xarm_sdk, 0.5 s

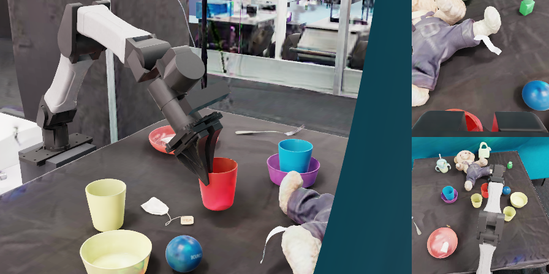R 555 -133 113, 68 -6 -73, -23 -96 -13, 5. Camera 1081 -919 568, -52 77 -37, 83 56 0
arm.set_servo_cartesian([555.2, -132.6, 113.4, -169.9, -42.2, -20.2])
arm.set_gripper_position(58)

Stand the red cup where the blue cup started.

arm.set_servo_cartesian([481.8, -142.1, 111.6, -170.2, -42.1, -20.8])
arm.set_gripper_position(0)
